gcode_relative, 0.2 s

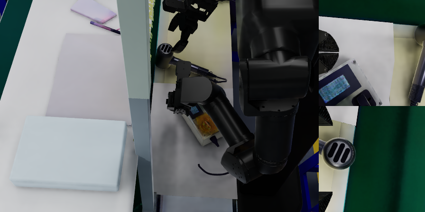R 238 -328 123, 46 7 -88, 14 -99 0, 105. L 202 -49 83, 7 -36 -93, -100 -1 -8, 1. Camera 212 715 1347, 4 -52 -85, -100 -7 0

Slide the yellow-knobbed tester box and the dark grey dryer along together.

T1 G91 G1 X-0.8 Y0.9 Z0.4
T2 G91 G1 X-5.0 Y10.9 Z13.8 A-0.1 B0.1 C0.8 S15.0
